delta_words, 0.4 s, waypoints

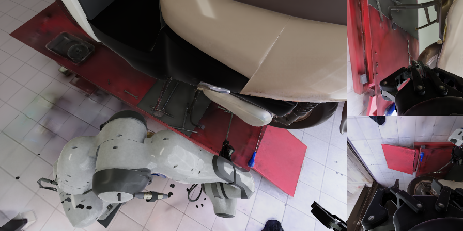R 467 566 -79, 25 88 41, -85 -1 53, 89. L 269 833 198, 24 41 88, 27 -90 35, 15. Camera 1296, 0 92 39, 100 0 0

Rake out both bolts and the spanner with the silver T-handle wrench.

L left 53 up 41 near 70 tipnear 10 cw 4 tipleft 4 close 15
